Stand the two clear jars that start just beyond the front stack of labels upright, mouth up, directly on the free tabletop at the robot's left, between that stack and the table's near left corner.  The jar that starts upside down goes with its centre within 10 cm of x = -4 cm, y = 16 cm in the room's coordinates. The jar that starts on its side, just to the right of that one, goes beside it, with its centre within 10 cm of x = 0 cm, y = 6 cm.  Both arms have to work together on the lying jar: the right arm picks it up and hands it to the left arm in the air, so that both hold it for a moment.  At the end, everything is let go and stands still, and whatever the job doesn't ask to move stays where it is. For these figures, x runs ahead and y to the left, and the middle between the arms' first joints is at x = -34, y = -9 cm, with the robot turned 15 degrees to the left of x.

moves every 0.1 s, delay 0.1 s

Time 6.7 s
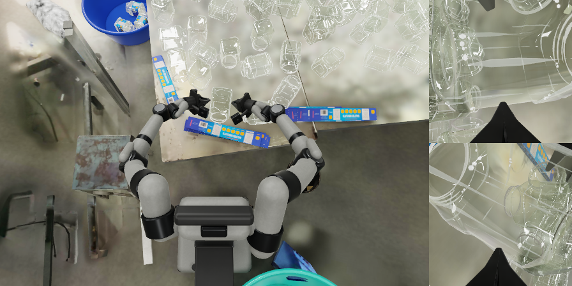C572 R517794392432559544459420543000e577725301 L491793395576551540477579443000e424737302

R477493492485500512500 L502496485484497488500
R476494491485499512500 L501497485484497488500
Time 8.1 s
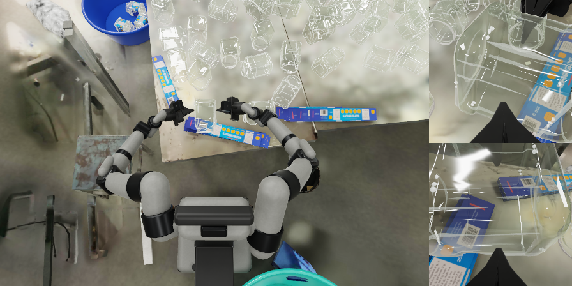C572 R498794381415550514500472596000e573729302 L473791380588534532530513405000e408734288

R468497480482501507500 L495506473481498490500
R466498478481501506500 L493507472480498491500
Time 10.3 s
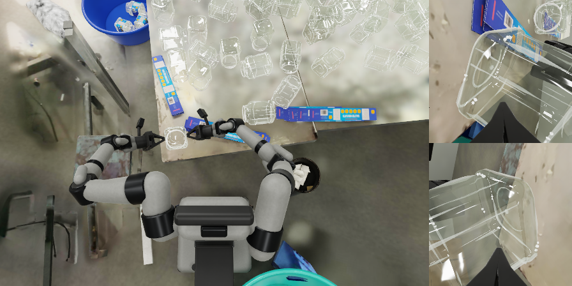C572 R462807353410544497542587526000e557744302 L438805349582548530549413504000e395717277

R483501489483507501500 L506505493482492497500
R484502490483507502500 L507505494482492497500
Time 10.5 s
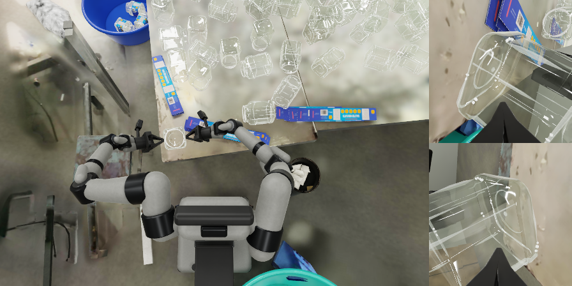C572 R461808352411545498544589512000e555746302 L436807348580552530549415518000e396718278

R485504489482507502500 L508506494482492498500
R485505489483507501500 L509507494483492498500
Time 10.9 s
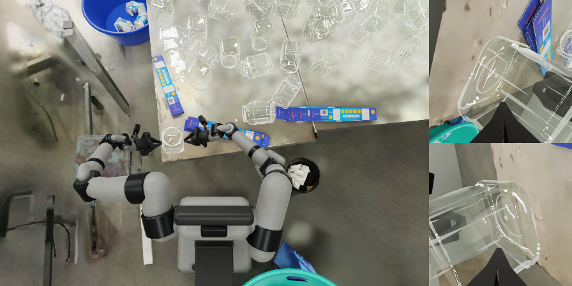C572 R459813349411546498546588487000e551750300 L433811346575561527547423543000e397719280

R490500499500499503500 L515503499499501496500
R490500498500499503500 L516504498500502496500
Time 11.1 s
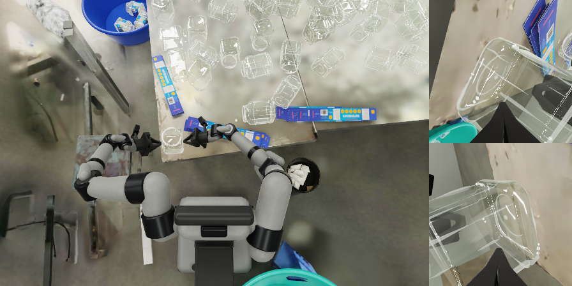C572 R458814349412547498546587485000e550750300 L433812346574561527547424544000e398720281

R490496497500499504500 L515502498500502496500
R489495497500499504500e496495505 L514502498500501495500
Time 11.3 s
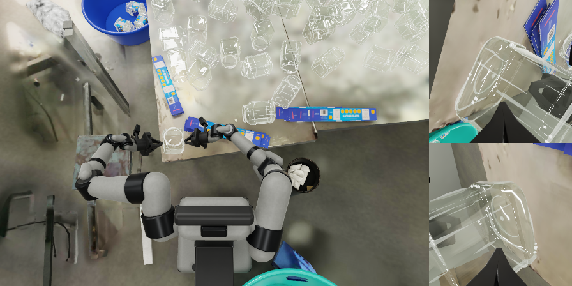C572 R459816349412547499547587485000e550750300 L434813347574561527547424544000e398720281

R489496497500499504500e495495505 L514503499500501495500
R490496498500499504500 L515503498500501495500
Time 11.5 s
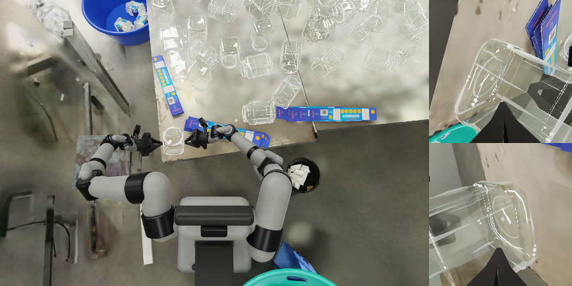C572 R459817349412547498547587485000e549750301 L433814347574561528547423544000e398721281

R491497499500499504500 L516503497499502495500
R491497499500499503500 L516503496499502495500
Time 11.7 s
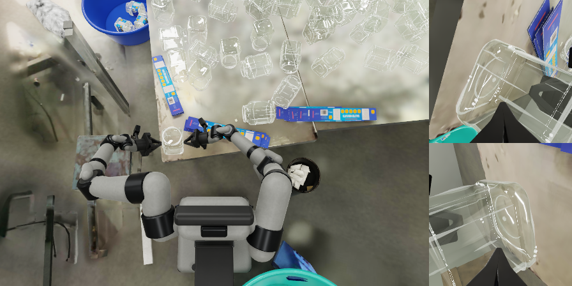C572 R458817349411546498546588484000e549749301 L433815347574561528547423544000e399722281

R491495498500499503500 L517501496499502495500
R492495498501499503500 L518499497500502495500
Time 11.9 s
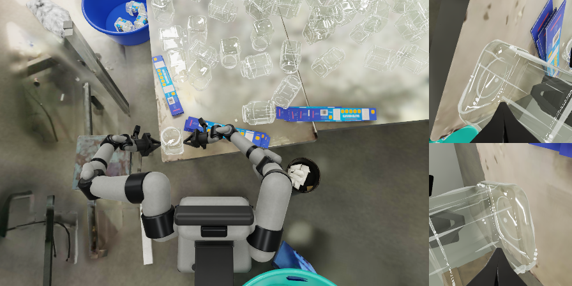C572 R458818349411546499545588484000e548749301 L433816347574562528547424544000e399722282

R492495498 L518498497500502495500
R492494497 L518498497500501495500
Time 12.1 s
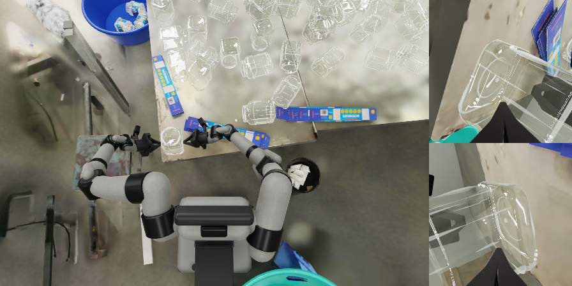C572 R458818349411546499545588485000e548749301 L433816347574562527547424544000e399722282

R492494497 L518498497500501495500
R493495497 L517497497500502495500
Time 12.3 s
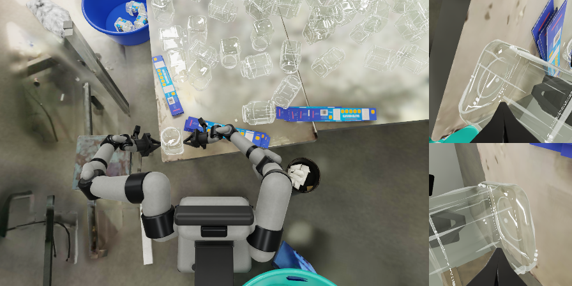C572 R458818349411546499545588485000e548749301 L433816347574562528547424544000e399722282

R493495497 L517497497499502495500
R492495497 L517497498500502495500
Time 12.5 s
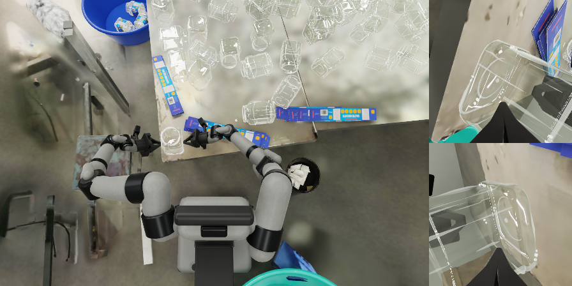C572 R458818349411546499545588485000e548749301 L433816347574562528547424544000e399723282

R492494497 L517497497499502495500
R497493497 L513497496499502495500
R501493498 L508496496499502495500
R509492499 L500493497500501495500
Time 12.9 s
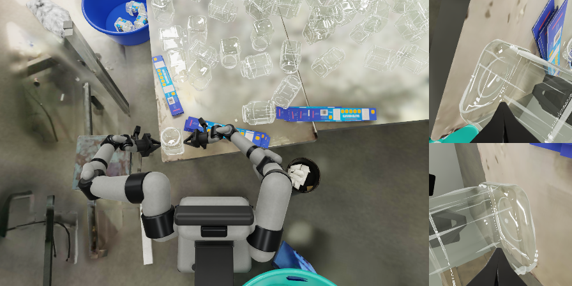C572 R458817349411546499545588486000e549749301 L433816347575561527547423544000e399723282

R516491500 L491492497500501497500
R520491500504494497500 L485490496503506501500
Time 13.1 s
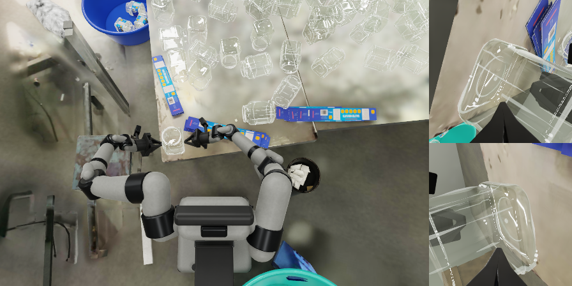C572 R459816349410544498544589486000e550749301 L434814347577559526545422543000e399723282

R525494502508490490500 L481487496506511505500
R524493504510488487500 L482483497507512507500
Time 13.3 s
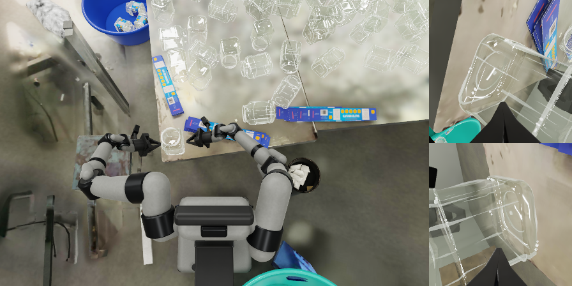C572 R462815349411545497545588488000e552748301 L432814346577559525547422540000e399722282

R523492504511488487500 L485478499508513507500
R524494503511488487540 L489475501509513506500
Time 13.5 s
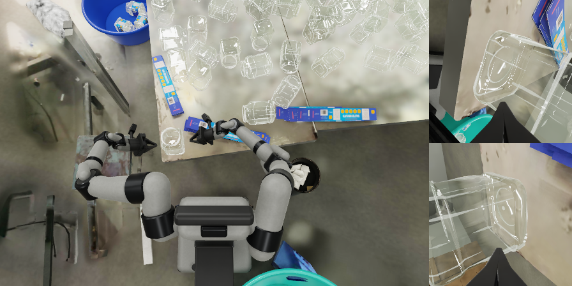C572 R467812350416554493555584501000e555743303 L427812344575563520557423531000e397719281

R526495503510488486540 L489475500509513507500
R526494504510488486540 L491475500509513507500
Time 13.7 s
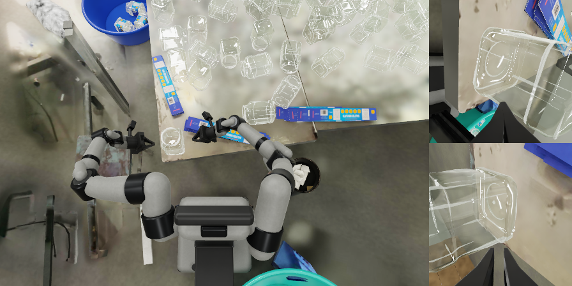C572 R472811351422562490561578511018e557740305 L425807344574566516563425520000e396715280

R525493505511488487540 L493475500509513507500
R524493505511488487540e506473509 L495476498508513507500
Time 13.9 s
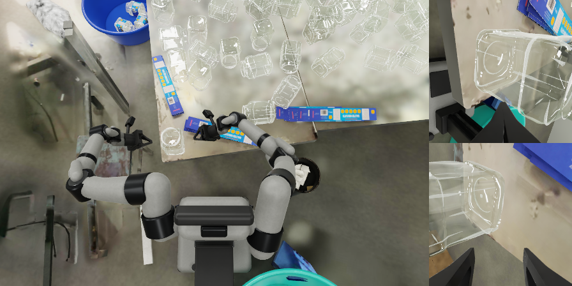C572 R476810351429570489567571522048e559736306 L423802345571569515568427509000e395711279

R525494505510488487535e505472509 L497477496507513507500
R524491508511488487519 L500476498507513507500
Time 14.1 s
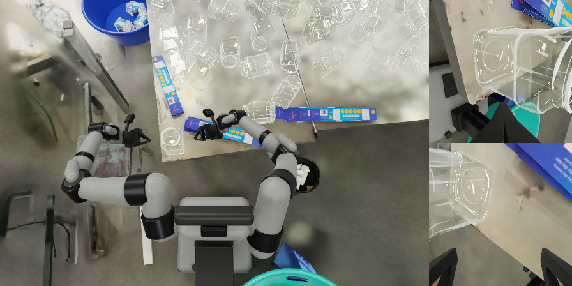C572 R481810352437577489571562533077e560731308 L422798345568572512573431499000e394707278

R523489508511488488507 L501476498508513507500
R523491504510488487500 L503477498508514507500
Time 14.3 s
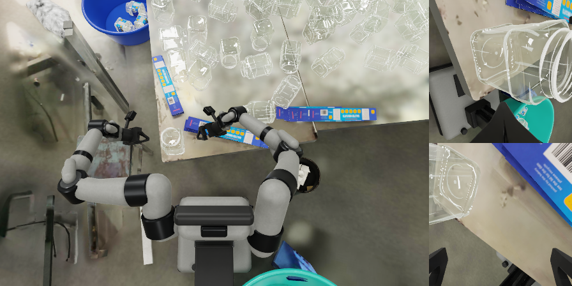C572 R485808354445583491573553543088e561726309 L422794346565575510576436488000e393703277

R525493505509488487500 L503477497507513507500
R526493507510488486500 L505477498507513507500
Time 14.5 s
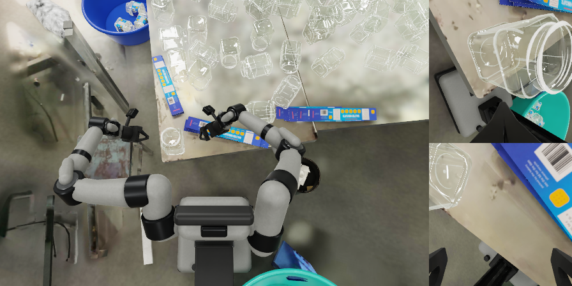C572 R489806354453588492573544553088e561723310 L422790346562578509578441477000e393699275

R524491507510488487500 L506477498507513507500
R523492506510488487500 L508479498507514507500
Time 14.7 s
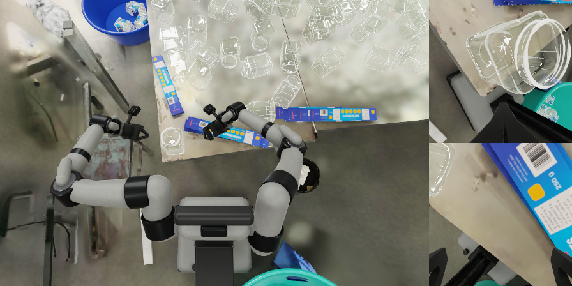C572 R494805356462592495572532562088e562719311 L423785347558581508578447467000e393696274

R524492507510489487500 L509479498507514507500
R524492507510489487500e502477501 L512480499507513506500
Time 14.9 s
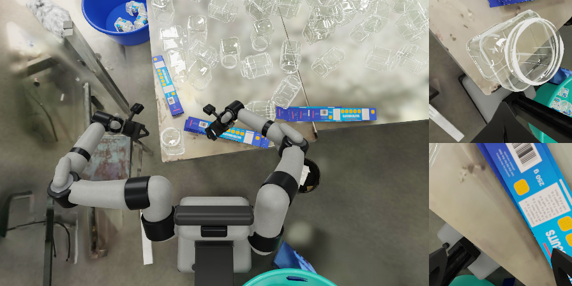C572 R498803357470595499568522570088e562716311 L425781347554584507577454456000e393693273

R525492508510488487500e501477501 L512481499507513506500
R524491511511488487500 L513483499507514507500
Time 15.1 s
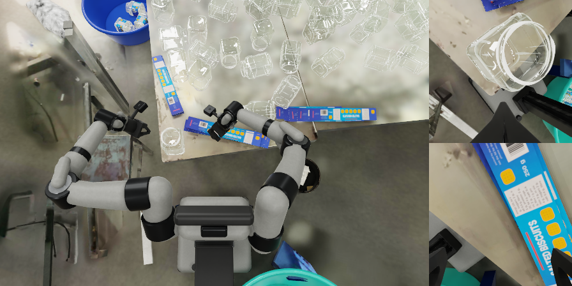C572 R503803358480598504564510576088e562712311 L427777348550586507575461447000e393691272

R522490510510489488500 L514484498507514507500
R522493508510489488500 L517485499507513507500
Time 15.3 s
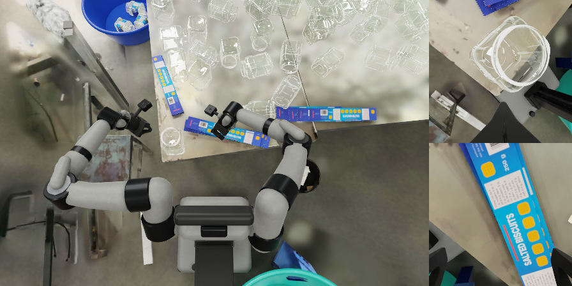C572 R506801361486599509559501580088e563709311 L428775349547588507572466440000e393689272

R524494508510489487500 L517486499507513507500
R525494510510489487500 L518489500507513507534
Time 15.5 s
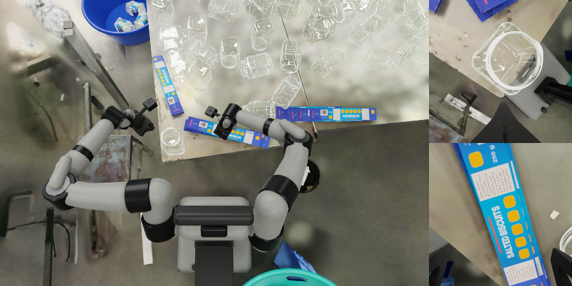C572 R510800362494598517550488586088e563706311 L432771350543590509566475429000e393688271

R524493511510489487500 L519491501507513508534
R523494512510489487500 L521493501507514508526
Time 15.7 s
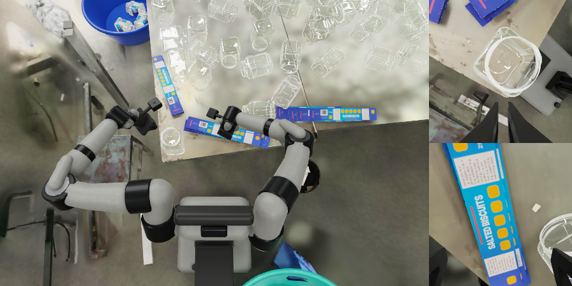C572 R515799364502597524542478588088e563704311 L435768350538592510561483423018e394687271

R522496512510489487500 L524494501507514507506
R521498513511489487500 L523497500506513507500
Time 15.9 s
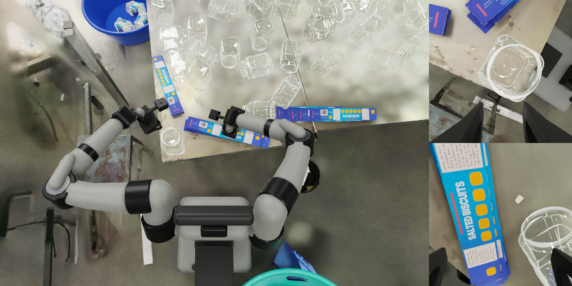C572 R520798366509595531532468589088e563702311 L439767352534593513554492416033e394687272

R518499513510489489500 L521500500505512507500
R511500509506493493500 L515501499503508505500
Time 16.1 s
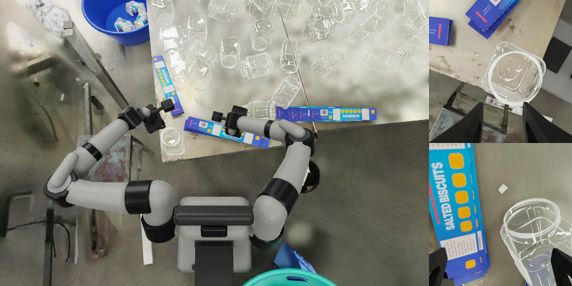C572 R525798369514591539522459588088e563701310 L443766353530594515546499411033e395687274

R508501509505495494500e502506500 L512502498502506504500
R506502509506494493500e501509500 L510502498502506504500
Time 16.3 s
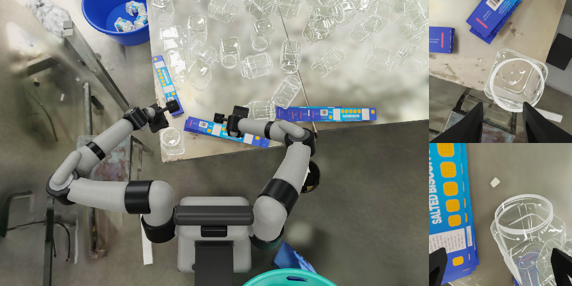C572 R527798371517588544516454587088e563701310 L446766354528595516542503409033e395688275

R508506504503495494500 L513503498502507503500
R508507501502496495500 L511502497502506503500
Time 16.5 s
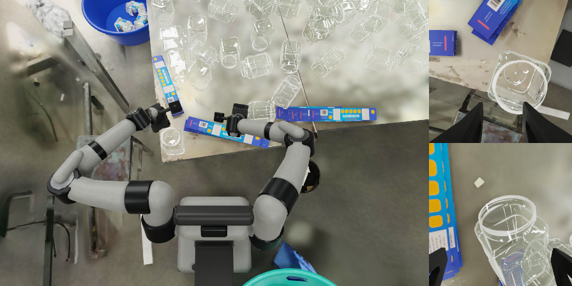C572 R527798374518586548512450586088e563702310 L447766354527595517539506408033e395689276

R506504504502497496500 L509502496501504502500
R503504503503496495500 L508502496501505503500
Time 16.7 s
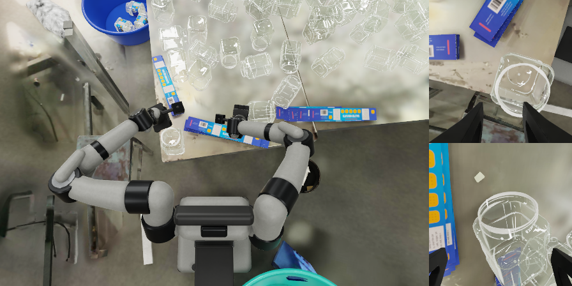C572 R529799374520584550507448585088e563703310 L449766355525595519534509407033e396689277

R502504503504495494500e500510500 L506503497502506504500
R502505502505494494500e502512499 L507503496502507504500
